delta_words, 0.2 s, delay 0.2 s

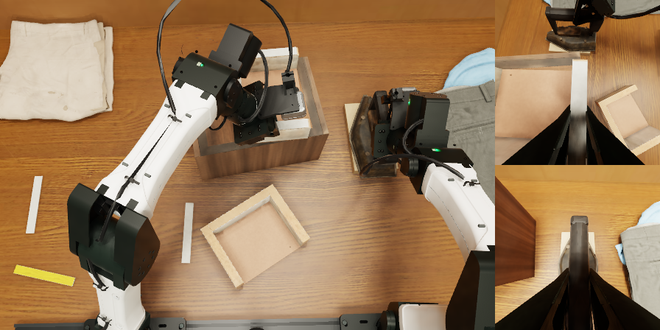R 281 789 371, -3 78 63, 100 -1 5, 26. L 43 714 338, 54 84 4, 9 -1 -100, 18. Camera 907, -1 94 35, 100 1 0

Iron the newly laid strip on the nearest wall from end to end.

R left 3 up 63 near 7 tipnear 3 close 26 L up 10 away 1 tipaway 1 tipright 1 open 28
